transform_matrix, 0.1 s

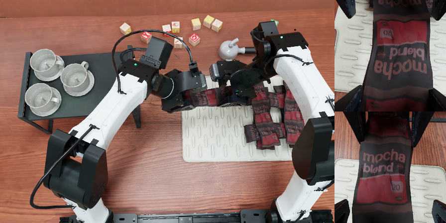R 354 -104 167, -7 64 -77, 100 9 -1, 78. L 343 -12 158, 4 -62 -78, -99 -10 3, 56. Camera 25 36 895, 35 2 -94, -3 -100 -3
right matrix: -0.059 0.996 -0.065 0.354 0.765 0.087 0.638 -0.104 0.642 -0.012 -0.767 0.167; gripper: 0.078
left matrix: 0.096 -0.995 0.038 0.343 -0.776 -0.099 -0.623 -0.012 0.624 0.030 -0.781 0.158; gripper: 0.056

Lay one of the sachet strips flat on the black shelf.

right matrix: -0.050 0.997 -0.051 0.355 0.771 0.071 0.632 -0.116 0.634 -0.008 -0.773 0.190
left matrix: 0.103 -0.993 0.057 0.344 -0.768 -0.115 -0.630 -0.011 0.632 0.021 -0.775 0.166; gripper: 0.016
